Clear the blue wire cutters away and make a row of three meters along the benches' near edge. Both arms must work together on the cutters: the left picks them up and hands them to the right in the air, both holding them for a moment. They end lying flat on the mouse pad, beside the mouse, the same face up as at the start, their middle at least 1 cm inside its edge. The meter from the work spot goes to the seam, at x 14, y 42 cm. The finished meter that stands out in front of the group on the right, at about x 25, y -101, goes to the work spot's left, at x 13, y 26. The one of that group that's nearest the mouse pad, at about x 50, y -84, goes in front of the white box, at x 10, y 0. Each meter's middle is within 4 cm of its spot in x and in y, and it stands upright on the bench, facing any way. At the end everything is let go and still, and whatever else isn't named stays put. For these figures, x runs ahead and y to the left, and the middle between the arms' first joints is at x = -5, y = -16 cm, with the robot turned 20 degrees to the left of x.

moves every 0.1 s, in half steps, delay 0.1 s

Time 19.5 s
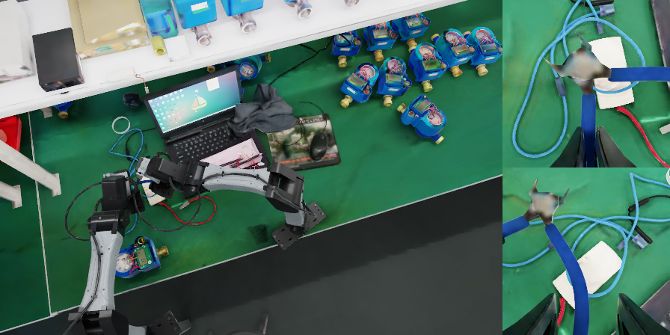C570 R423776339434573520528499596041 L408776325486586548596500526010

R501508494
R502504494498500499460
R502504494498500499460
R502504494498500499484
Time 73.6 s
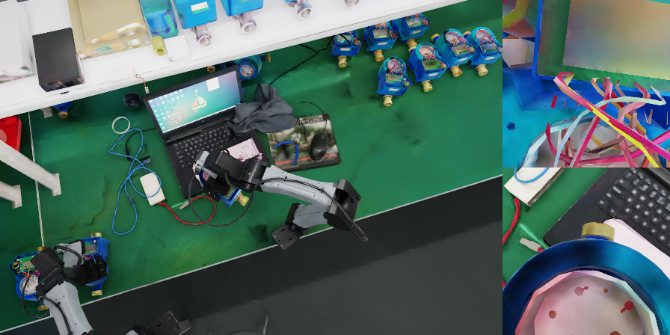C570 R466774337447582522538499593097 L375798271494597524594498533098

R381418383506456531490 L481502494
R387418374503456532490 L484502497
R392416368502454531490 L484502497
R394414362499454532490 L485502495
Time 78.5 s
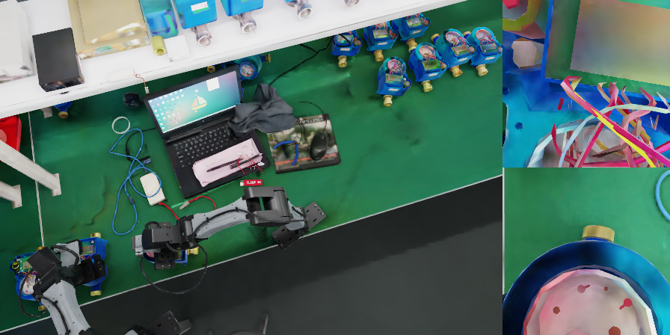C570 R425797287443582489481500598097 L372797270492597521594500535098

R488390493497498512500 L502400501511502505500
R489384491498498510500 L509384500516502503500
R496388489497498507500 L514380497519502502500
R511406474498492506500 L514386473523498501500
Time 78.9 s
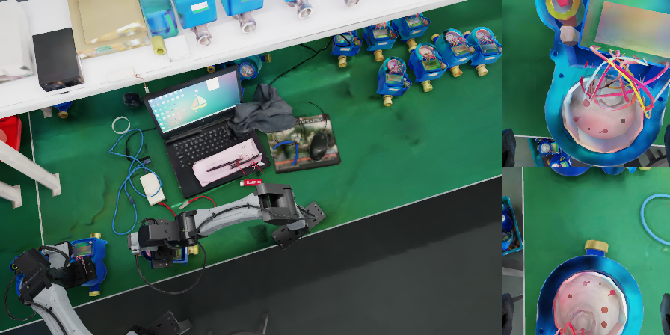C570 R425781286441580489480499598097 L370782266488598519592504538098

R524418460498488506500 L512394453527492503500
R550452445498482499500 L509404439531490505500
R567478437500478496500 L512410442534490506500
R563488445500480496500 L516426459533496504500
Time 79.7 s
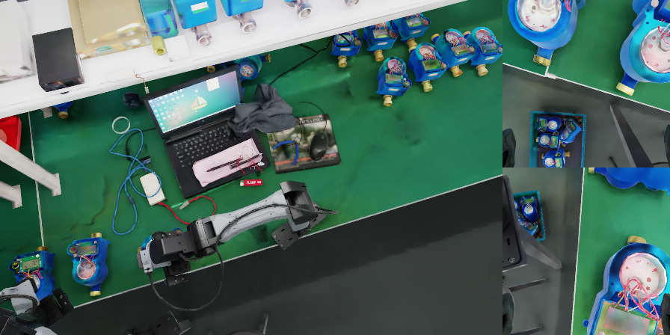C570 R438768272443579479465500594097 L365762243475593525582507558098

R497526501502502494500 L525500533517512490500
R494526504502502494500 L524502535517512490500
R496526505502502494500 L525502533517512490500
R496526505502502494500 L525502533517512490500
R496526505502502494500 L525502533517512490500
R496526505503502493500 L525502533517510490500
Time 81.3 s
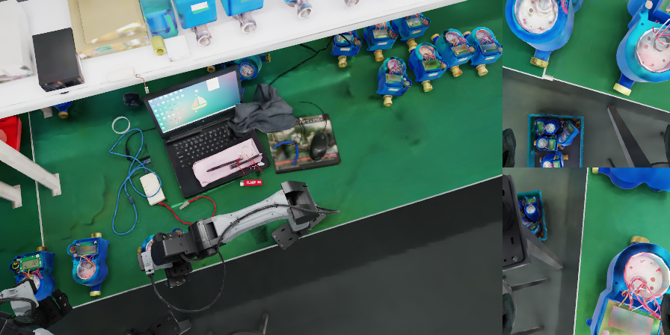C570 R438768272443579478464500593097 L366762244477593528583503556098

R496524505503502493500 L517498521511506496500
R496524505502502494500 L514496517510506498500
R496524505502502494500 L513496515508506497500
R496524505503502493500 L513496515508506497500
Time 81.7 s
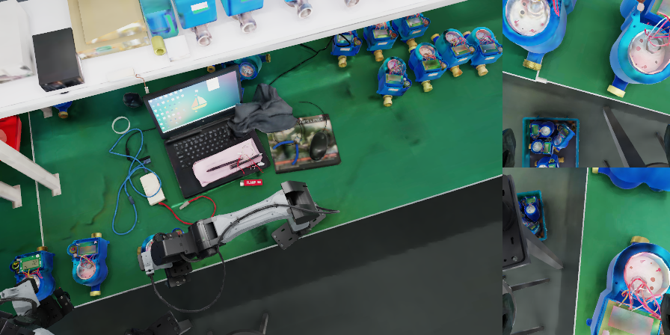C570 R438768272443579478464500593097 L366762244478593530583502555098

R497524503503502493500 L513496515508506497500
R497524503502502494500 L513496515508506497500
R497524503501502494500 L513496515508504497500
R497524503501502492500 L511496514508504497500
R497524503501502492500 L511496514507504499500
R496524505502502494500 L511496514507504499500
R496524505502502494500 L511496514508504497500
R496524505502502494500 L511496514508504497500
R496524505502502494500 L511496514507504499500
R496524505503502493500 L511496514507504499500
R497522503502502494500 L512496512505504498500
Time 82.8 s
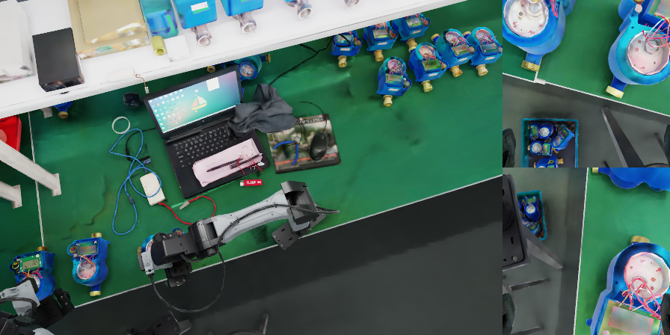C570 R438769272444580478464500593097 L366762245478593530583501555098

R499516502 L512496512507504499500
R499508502 L512496512507504499500
R498508504 L512496512507504499500
R498508504 L511496514507504499500
R499508502 L512496512507504499500
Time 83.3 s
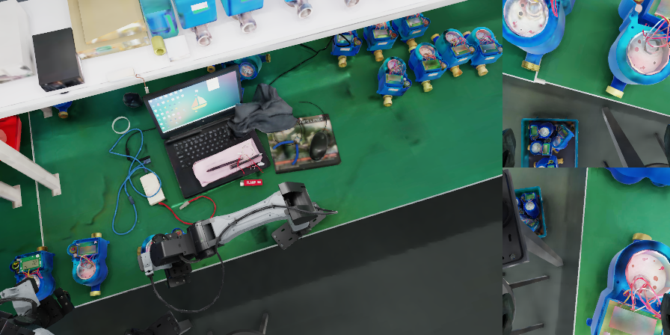C570 R438770271444580479464500593097 L366763245479593531583501555098

R499508502 L510496511505504498500
R498506504 L510496511505504498500
R498506504 L510496511505504498500
R499506502 L510496511505504498500
R499506502 L509496510505504498500
R499506502 L509496510505504498500
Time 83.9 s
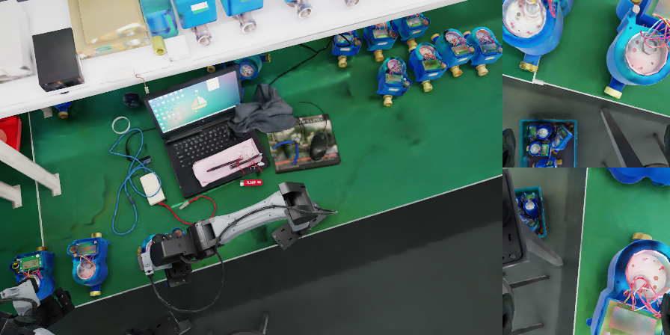C570 R438770272444580479464500593097 L367763245479593531584500555098

R498506504 L508496508
R498506504 L508496508
R499506502 L508496508
R499506502 L506496507
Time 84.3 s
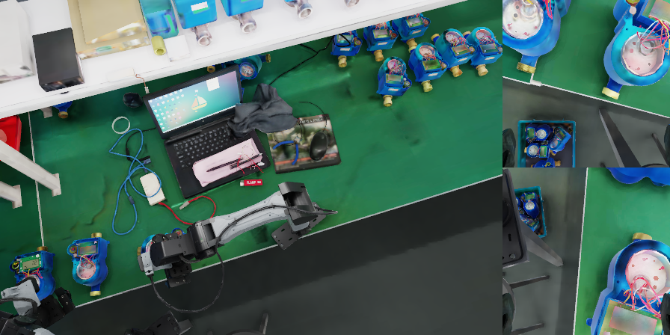C570 R438770272444580479464500593097 L367762246480592532584499554098

R499506502 L506496507
R499506502 L506496507
R499506502 L506496507
R499506502 L506496507
R499506502 L505496504
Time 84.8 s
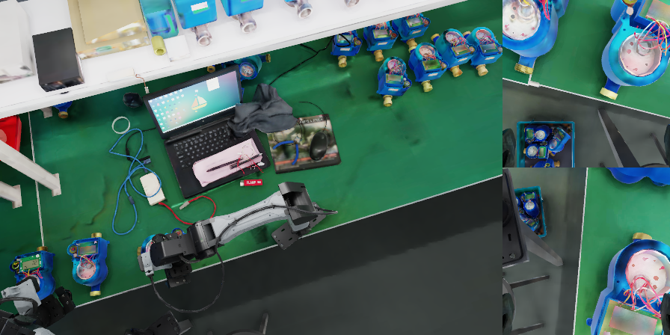C570 R438770272444580479464500593097 L367762246480592533584499554098

done
